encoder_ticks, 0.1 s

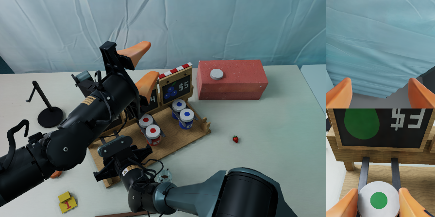R joints 62 115 -55 59 -35 -33, 318 75 102, 77 40 -50, 47 -88 0, 46. L joints -52 83 -67 -48 -18 -60, 337 -33 426, 80 -60 2, 14 22 97, 63. Camera -13 -46 746, 59 -3 -80, -5 -100 0
2751,3357,1421,2719,1655,1672,46,1456,2988,1287,1502,1839,1370,63

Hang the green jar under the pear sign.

2743,3372,1401,2721,1660,1660,0,1456,2988,1287,1502,1839,1370,63
